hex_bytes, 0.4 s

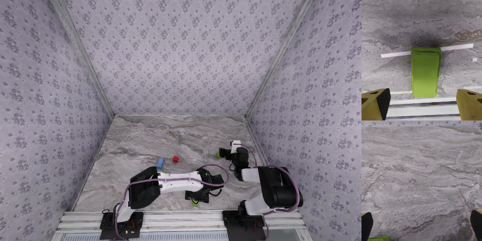R 344 803 502, 2 44 90, 100 -2 -2, 93. L 102 833 211, -3 100 -2, 99 3 -12, 64. Camera 875, 2 73 68, 100 -3 0

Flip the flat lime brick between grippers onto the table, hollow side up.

80080080080080080000080280489580B80F800500
